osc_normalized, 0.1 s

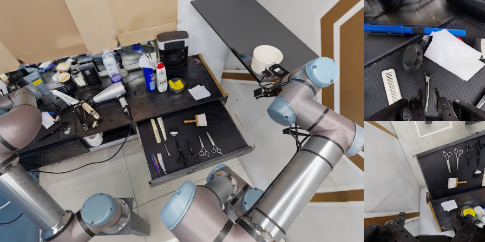R 379 -372 409, 47 1 -88, 0 100 2, 87. L 481 870 36, -2 -2 -100, -18 -98 2, 22. Camera -134 -2 1035, 54 -2 -84, -3 -100 1

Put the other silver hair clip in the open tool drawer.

[0.000, 0.000, 0.000, 0.000, 0.000, 0.000, -1.00, 0.000, -0.001, -0.020, 0.000, 0.000, 0.000, 0.49]
